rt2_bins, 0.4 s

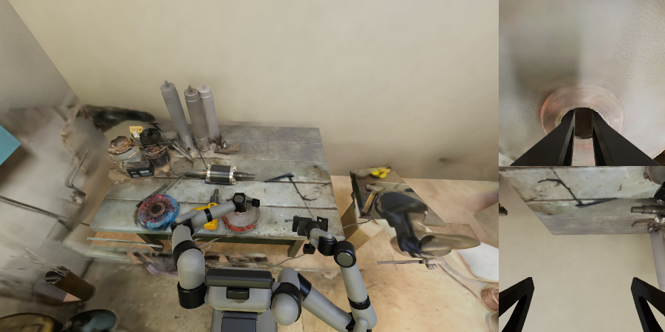R 278 -264 368, 79 -3 -62, 4 100 1, 89. L 462 35 58, -1 0 -100, -100 -1 1, 16. Camera -118 -27 1218, 62 1 -79, 3 -100 1

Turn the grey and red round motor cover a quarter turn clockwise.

0 128 128 128 128 128 128 2 129 128 138 129 130 128 137
